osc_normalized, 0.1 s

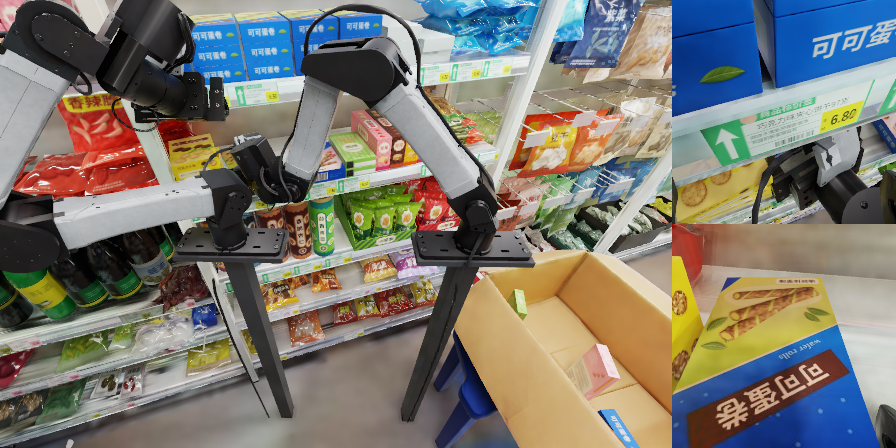R 235 251 21, 83 49 -27, 51 -86 0, 97. L 110 275 223, 84 2 -54, 3 -100 1, 98. Camera -426 0 419, 76 4 -65, 4 -100 -2

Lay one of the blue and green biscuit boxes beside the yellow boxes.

[-0.036, -0.027, 0.035, -0.007, -0.005, 0.020, -0.99, 0.000, 0.000, 0.000, 0.000, 0.000, 0.000, -1.00]
